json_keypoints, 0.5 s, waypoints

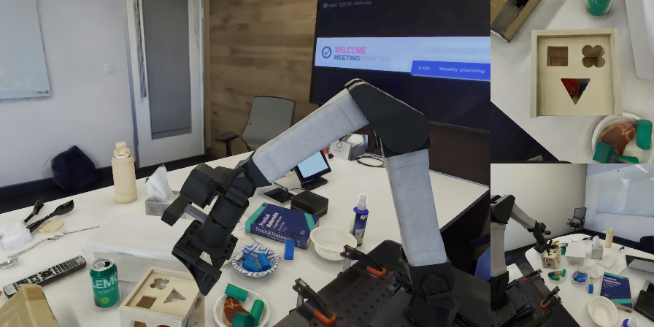R 340 224 201, 38 23 -90, 54 -84 1, 74. Camera -84 557 650, 67 -66 -34, -69 -72 4
{"arm": {"points": [295.1, 196.8, 308.7, 314.8, 264.0, 200.5, 365.5, 184.9, 201.4]}}

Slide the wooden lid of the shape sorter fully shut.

{"arm": {"points": [292.5, 194.8, 306.3, 310.6, 261.0, 197.2, 361.5, 182.0, 198.2]}}
